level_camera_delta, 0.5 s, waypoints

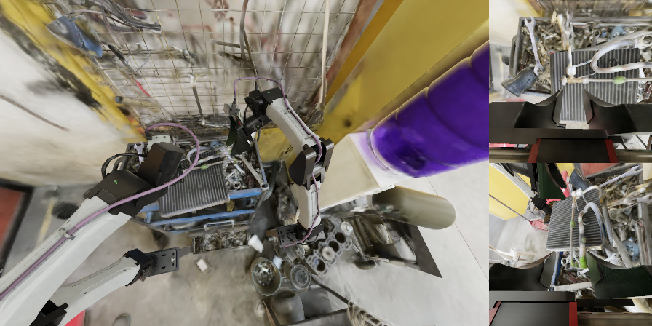R -11 512 301, -82 34 -45, -28 45 85, 66. L -216 525 196, -22 73 64, 97 9 23, 43. Camera 731, 8 90 42, 100 -8 0

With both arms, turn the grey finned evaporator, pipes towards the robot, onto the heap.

R494513492498501499501 L495502519506498501499
